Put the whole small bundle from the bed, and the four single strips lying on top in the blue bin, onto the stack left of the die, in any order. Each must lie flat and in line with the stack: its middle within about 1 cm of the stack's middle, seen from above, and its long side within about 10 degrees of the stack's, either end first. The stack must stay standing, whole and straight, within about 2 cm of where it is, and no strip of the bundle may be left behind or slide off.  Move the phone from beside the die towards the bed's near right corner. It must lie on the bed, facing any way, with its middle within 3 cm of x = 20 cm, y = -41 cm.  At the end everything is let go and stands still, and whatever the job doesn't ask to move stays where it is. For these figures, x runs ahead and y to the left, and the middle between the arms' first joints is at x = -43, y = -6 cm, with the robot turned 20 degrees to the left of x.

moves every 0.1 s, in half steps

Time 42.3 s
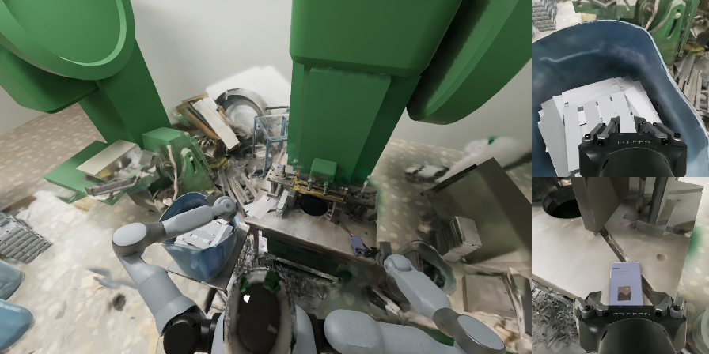C548 R634797377495579561600501507085e638686256 L418756407455581538565500576025e380670328

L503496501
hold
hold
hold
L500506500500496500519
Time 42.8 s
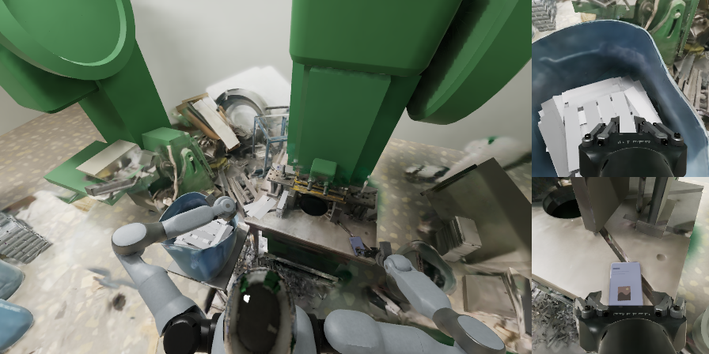C548 R634797377495579561600501507085e638686256 L418756407455581538565500576027e380670328

L497514499500494500519
L493534499500486500514
L488550497500480500500
L485562496498478501500e525512526
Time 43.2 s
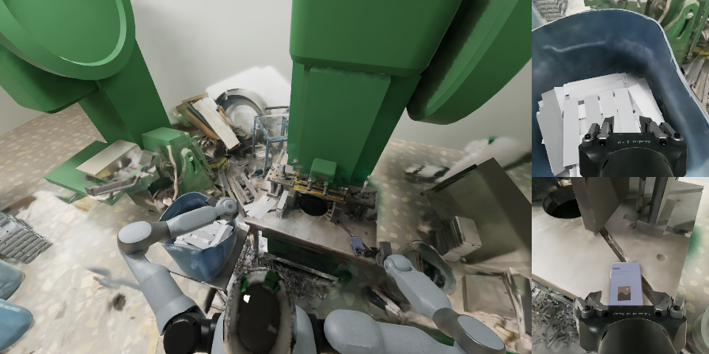C548 R634797377495579561600501507085e638686256 L417763407452581534557499582043e383672331

L485556496498480501500e523512523
L488546499500482500500
L491528500500490500500
L494524501500492500500
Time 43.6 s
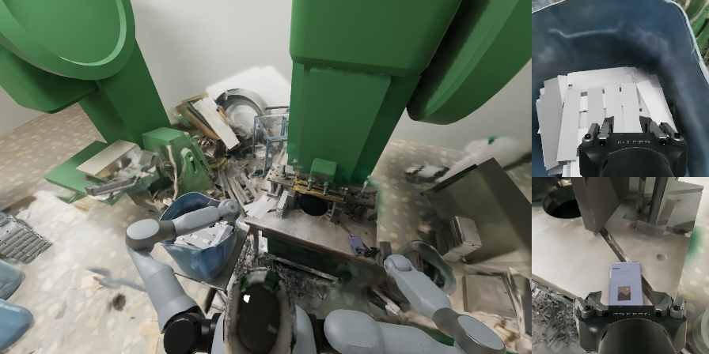C548 R634797377495579561600501507085e638686256 L415771407449581529548499588043e386674334

L496524500500492500500
L497526497498492501500
L496520500500494500500
L496516500500494500500
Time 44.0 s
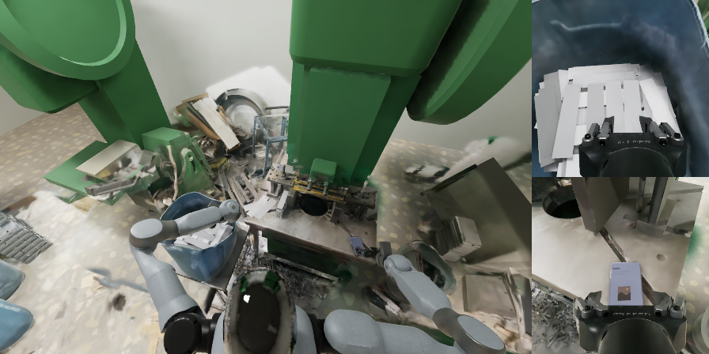C548 R634797377495579561600501507085e638686256 L414775406448581526544499590043e387677336

L495514498
L497512499500496500500e502518504
L497512499e502518504
L497512499500496500500
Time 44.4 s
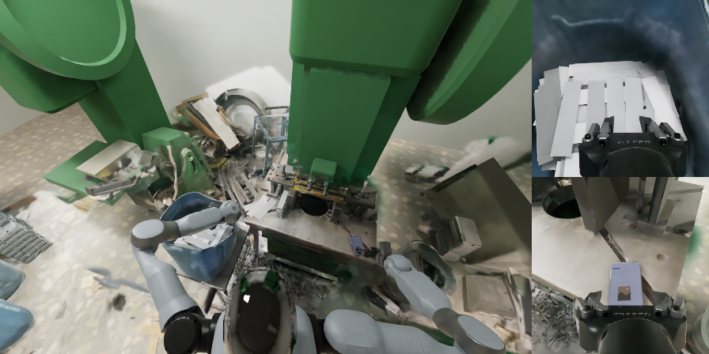C548 R634797377495579561600501507085e638686256 L414777406448582525542500591043e387679336

L496510500
L498506501
hold
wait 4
L495510502500496500500
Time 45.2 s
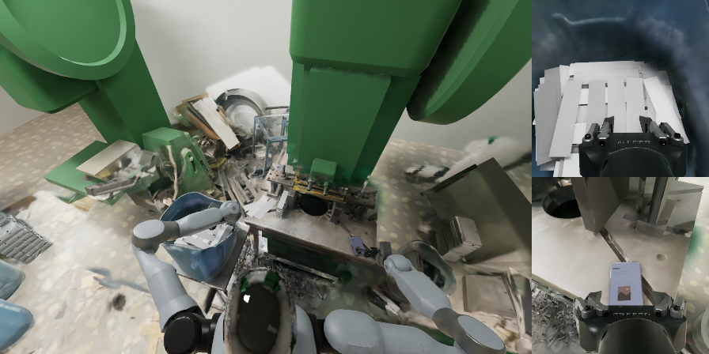C548 R634797377495579561600501507085e638686256 L413778406447581524541499591043e387680336

L490518507
L490520507
L491516504497498499500
L494510501
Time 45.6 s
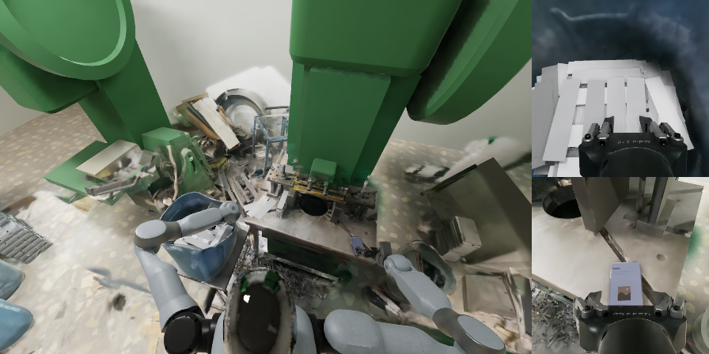C548 R634797377495579561600501507085e638686256 L411782407447582523539500592043e388681337

L495506502
L497506503
L496508502
L495508502
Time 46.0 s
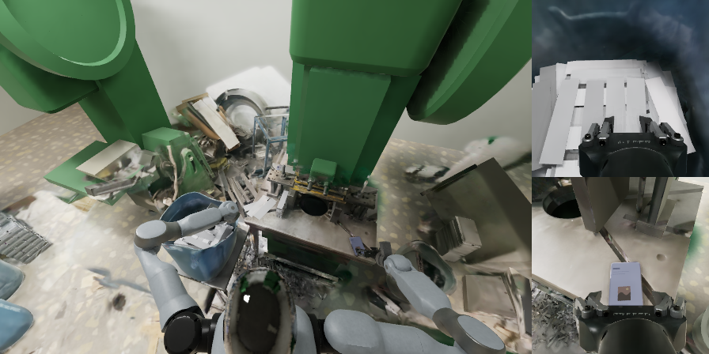C548 R634797377495579561600501507085e638686256 L410783408447582523539500592043e388682337

L496506500
L497506499
L499508498
L499508498
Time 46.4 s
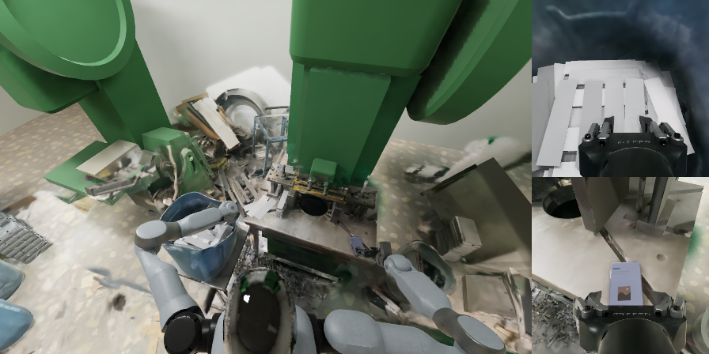C548 R634797377495579561600501507085e638686256 L410783409447582523539499592043e388682337

L498508496
L499506494
L499506494
L499506494
L499506494
L499506494
L499506494
L499506494
L500506496
L500506496
L499504494
L499504494
L501506497500500500507
L502506499500500500507
L503506501498500501511
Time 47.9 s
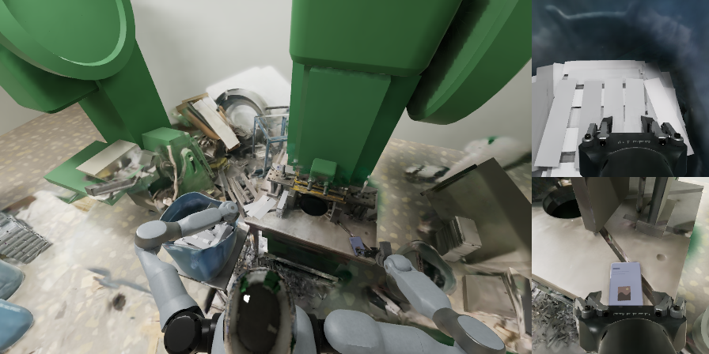C548 R634797377495579561600501507085e638686256 L410783409447581523539499592050e388683337

L503504503498500501507
L502504499498500501505
L501504497
L502494495
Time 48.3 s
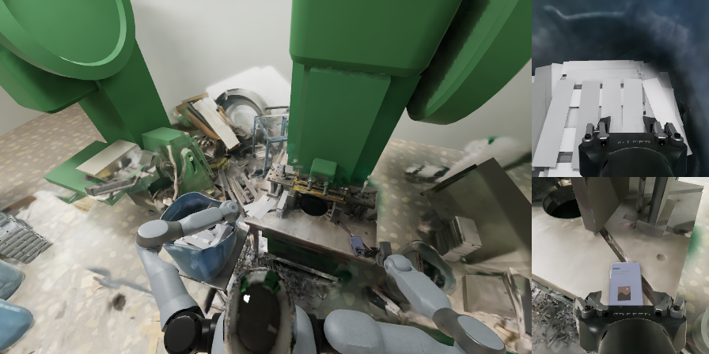C548 R634797377495579561600501507085e638686256 L410783410446581523539499592056e389683338

L502484495
L510482502499502498488
L515484515502504499488
L516486517500504500491
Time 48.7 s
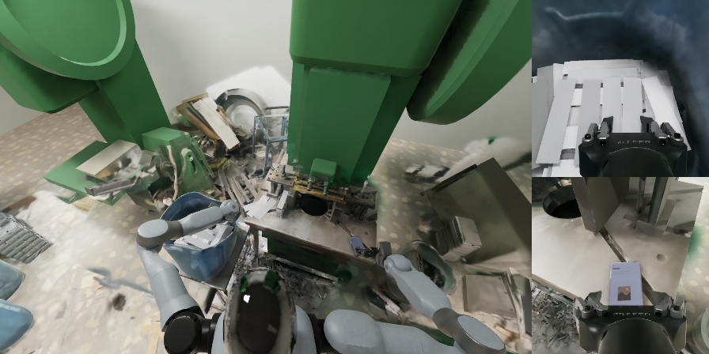C548 R634797377495579561600501507085e638686256 L412782410447582523540501592046e389682338

L513488514
L508488512
L509488511
L512488512
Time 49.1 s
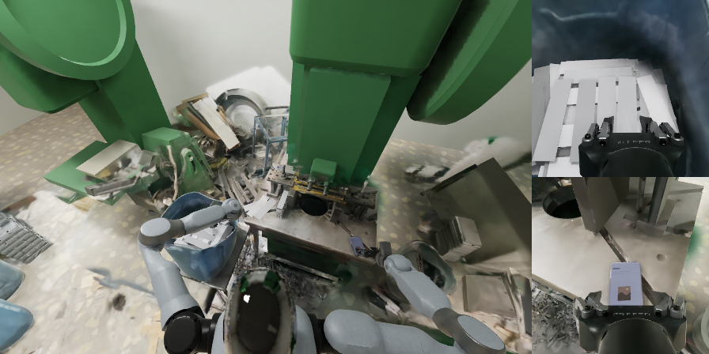C548 R634797377495579561600501507085e638686256 L414782411447582523541501591044e391682339

L509488511
L509488511502502499500
L509488511
L509490509
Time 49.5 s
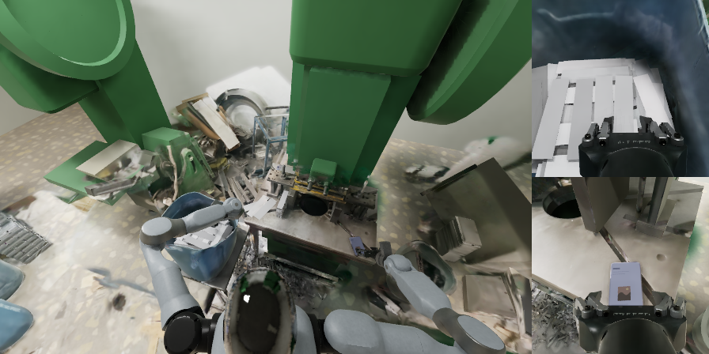C548 R634797377495579561600501507085e638686256 L415781412447582523541501591044e392682340

L506490508
L502492505
L502492505
L502492505
L502492505
L502494504
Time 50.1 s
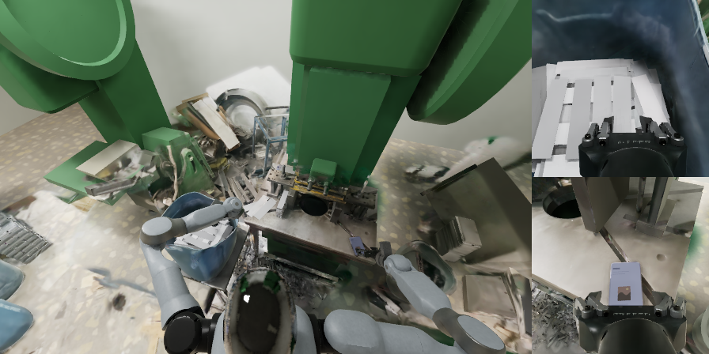C548 R634797377495579561600501507085e638686256 L416780413447582524542500591044e392681340

L501496502
hold
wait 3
L491498489e490494493
L471496458502502504500e467484475
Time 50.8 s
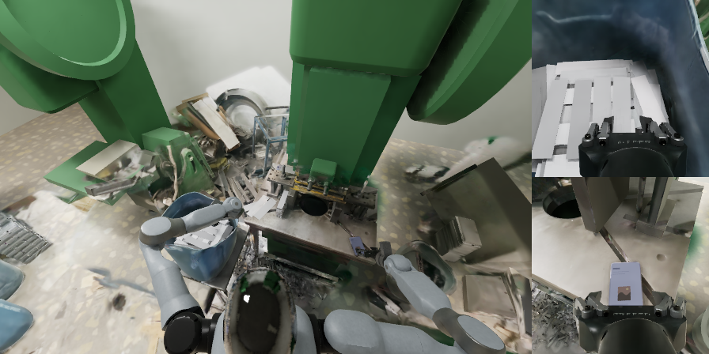C548 R634797377495579561600501507085e638686256 L415779412447581525542499591044e390680338

L447498416e441472452
L443504377e427468434
L456506362e428472427
L475510371497502497500e440480435
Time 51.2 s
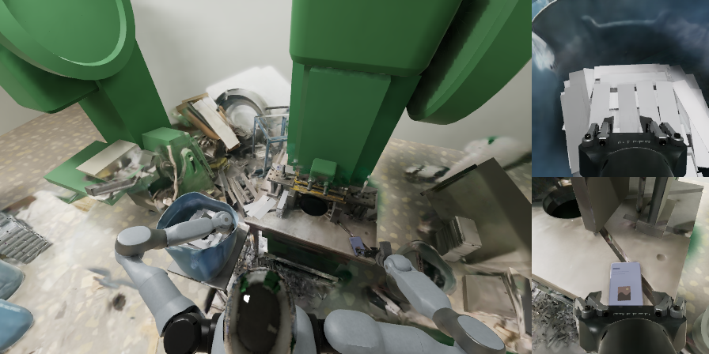C548 R634797377495579561600501507085e638686256 L404779390446581525541500591044e378675327

L492510407e463488455
L498506457e484496479
L499502487
L497502497
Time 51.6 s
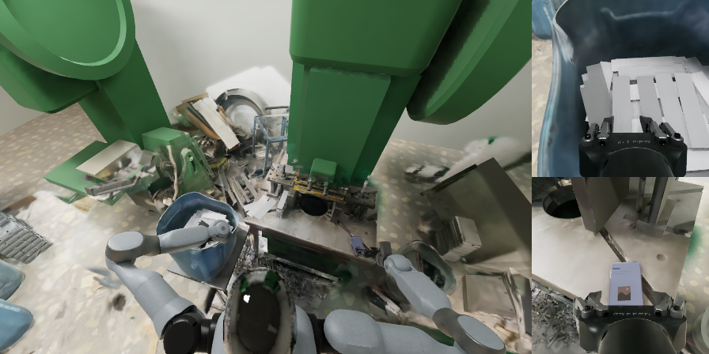C548 R634797377495579561600501507085e638686256 L404780381448582524542500591044e374674322

L497502497
L497502497
L497502497
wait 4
L490512498
L479524498500498500500
L481526496
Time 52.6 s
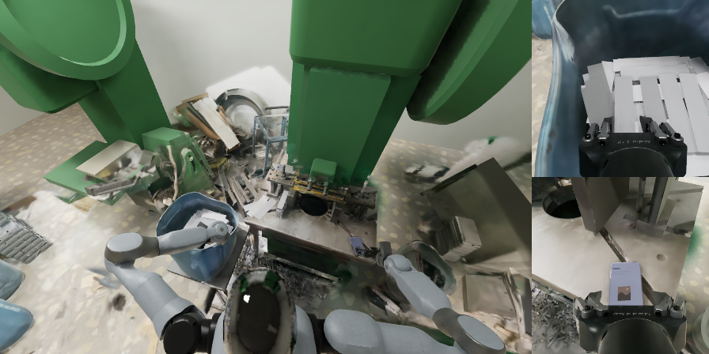C548 R634797377495579561600501507085e638686256 L401783381447582524542500591044e373675321

L486518502
L493510503e492518492
L495508502e492518492
L500506500499500498482
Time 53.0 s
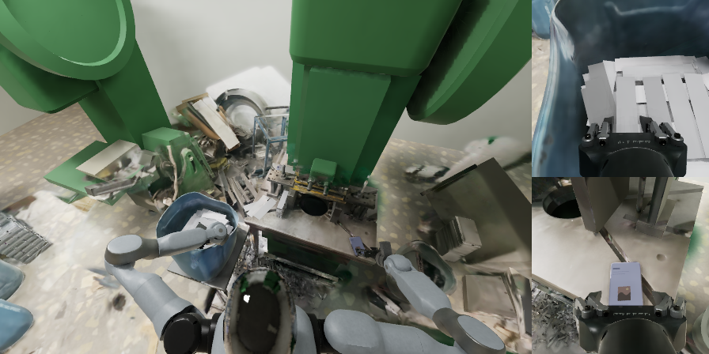C548 R634797377495579561600501507085e638686256 L400785381447581524541500591042e372678321

L499500503500500500482
L499500503500500500487
L501500502500500500491
L501500502500500500491
L501500502500500500491
L501490502
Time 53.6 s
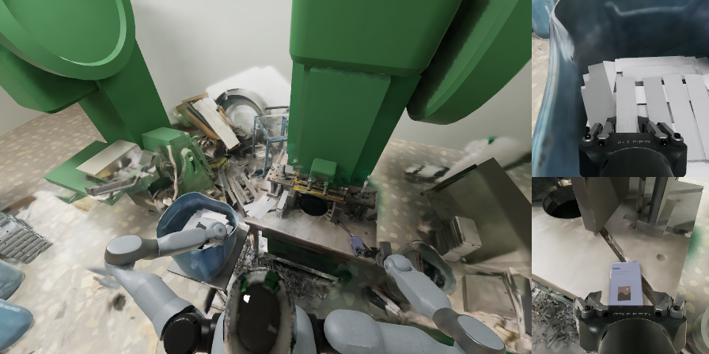C548 R634797377495579561600501507085e638686256 L399785381447581524541500591036e372678320

L501478502
L510462513502506499490
L518452525502514499490
L529428542502522499490
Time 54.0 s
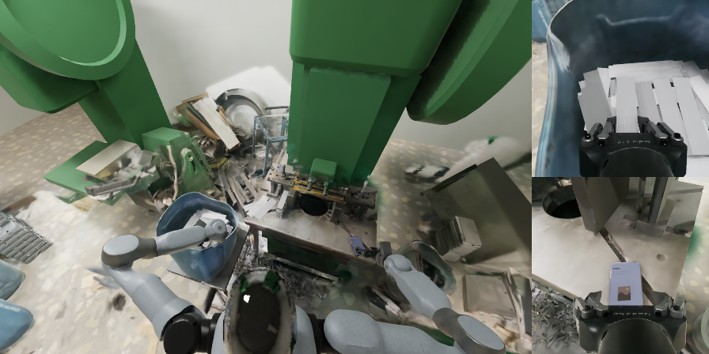C548 R634797377495579561600501507085e638686256 L401777384449581527547500588036e371675319

L534410553503528501490
L546402554503530501490
L552406547503530501490
L569408542503532501490e520448506
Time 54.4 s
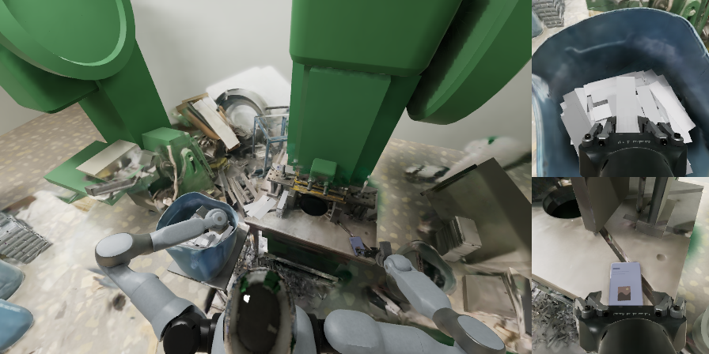C548 R634797377495579561600501507085e638686256 L410759394455581538565500576036e372668318

L578412533503534501490e524446509
L582414531503534503490
L580418528503532501490
L568430525503528501490
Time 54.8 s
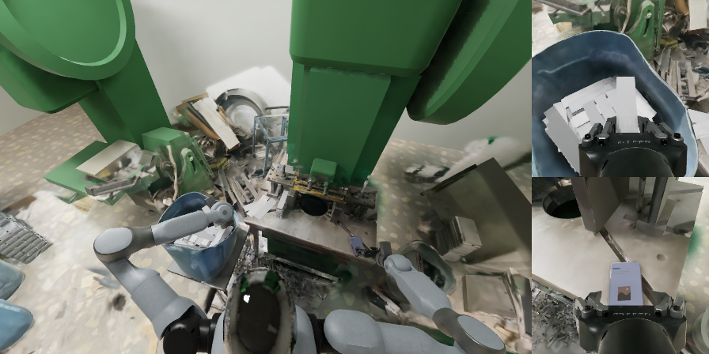C548 R634797377495579561600501507085e638686256 L426743400464580548580500559036e377660320

L549446517503520501490
L526474508500510500490
L509488505
hold
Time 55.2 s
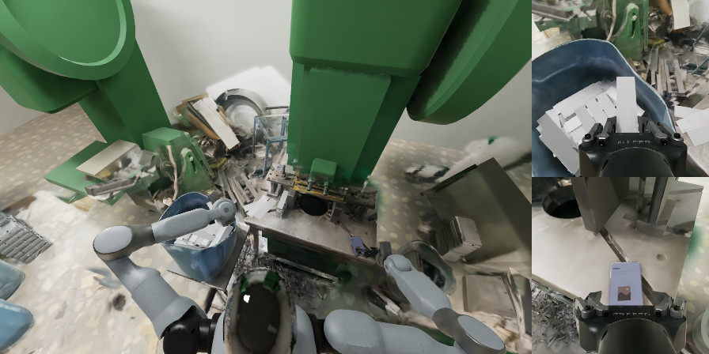C548 R634797377495579561600501507085e638686256 L431738402467580551584500554036e378658321

hold
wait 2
L509498516503504501490e506500508
L532502558507514501490e523502527
L568510608511528504490e546508554
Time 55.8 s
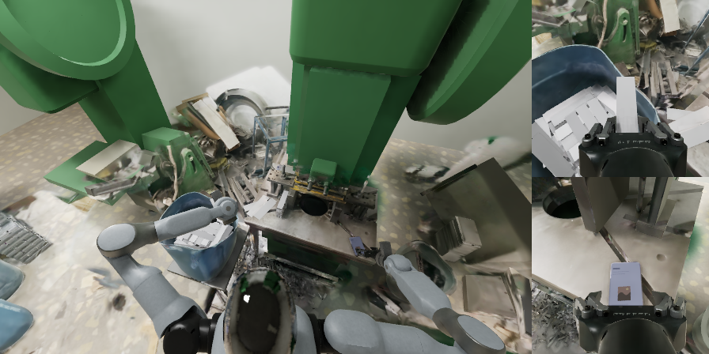C548 R634797377495579561600501507085e638686256 L436738410471578556588499547036e382658324

L602522641511538506490e571520576
L639540655510548507490e590534589
L669562648504554505490e605550593
L689588624500556504490e616566588
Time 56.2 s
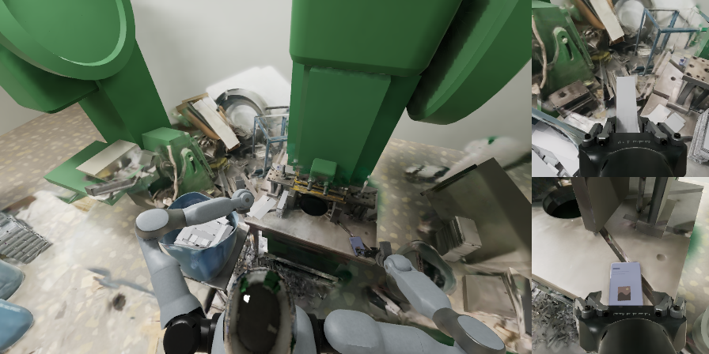C548 R634797377495579561600501507085e638686256 L468747439492573568599501510036e400666341

L696610590495556502490e622580577
L693626550490554502490e622588562
L672626518486546502490e614588544
L644616493483536501490e600580528
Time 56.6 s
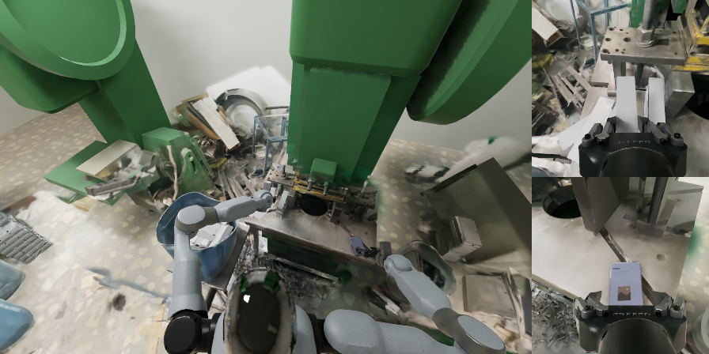C548 R634797377495579561600501507085e638686256 L507771447516578560596502472036e423681353

L605590484485526500490e575562517
L558556487491514500490e544538506
L519522498e516516502
L503506501
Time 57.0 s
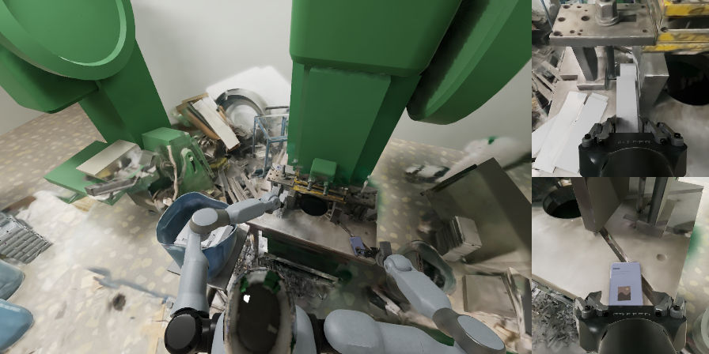C548 R634797377495579561600501507085e638686256 L518781445522582554593500463036e432688355

hold
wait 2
L505502506
L509502516
L517502529
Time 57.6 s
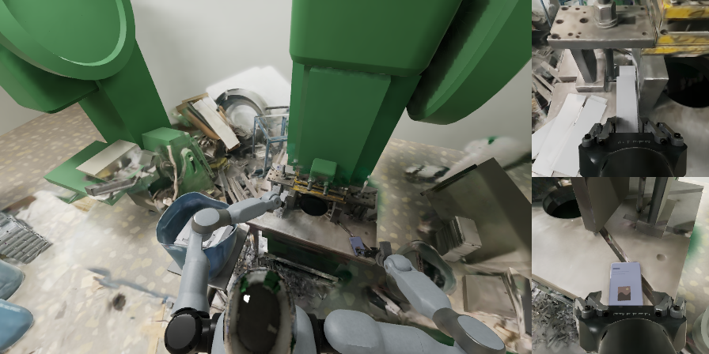C548 R634797377495579561600501507085e638686256 L520781447522582553593500462036e435689355

L522504539e556486503
L518504540e560484502
L510500546
L502502534
